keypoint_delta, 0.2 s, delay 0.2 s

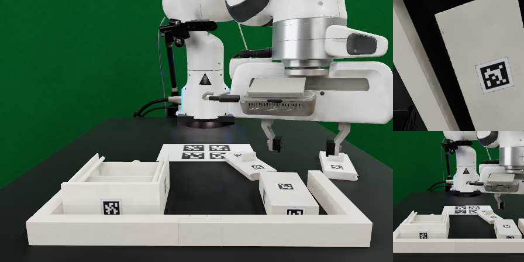R 145 118 423, 1 100 -2, -93 2 36, 61. Camera 214, 0 23 97, 100 0 0

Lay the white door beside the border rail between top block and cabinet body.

R544469547471502487523499525
